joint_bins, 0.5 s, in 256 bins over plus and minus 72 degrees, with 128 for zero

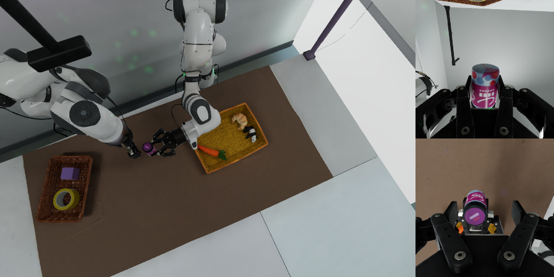R joints 1 6 39 -80 -2 85 123, 453 -58 379, 0 3 -100, -99 -13 0, 73. L joints -21 -2 -11 -133 -113 111 -44, 466 -18 284, 10 -99 3, 99 10 -2, 42. Camera 767 131 1204, -26 11 -96, 38 92 0

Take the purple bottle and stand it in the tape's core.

128 128 128 128 128 128 128 210 128 128 128 128 128 128 128 7
